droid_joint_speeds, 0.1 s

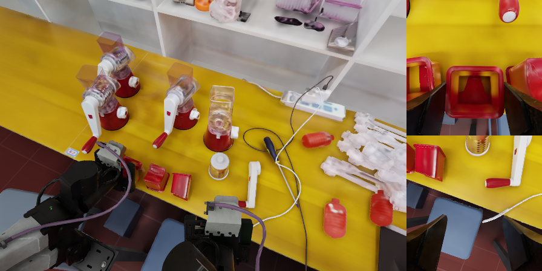R joints 72 76 58 -32 40 36, 189 -27 166, 77 27 -58, 34 -94 2, 77. L joints -9 42 8 6 -9 -4, 258 293 60, 89 2 -46, 1 -100 -2, 71. Camera 113 -26 701, 46 20 -86, 40 -92 0

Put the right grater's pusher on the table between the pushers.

[0.00, 0.00, 0.00, 0.00, 0.00, 0.00, 0.11, 0.01, 0.05, -0.02, 0.06, 0.02, -0.02, 0.26]
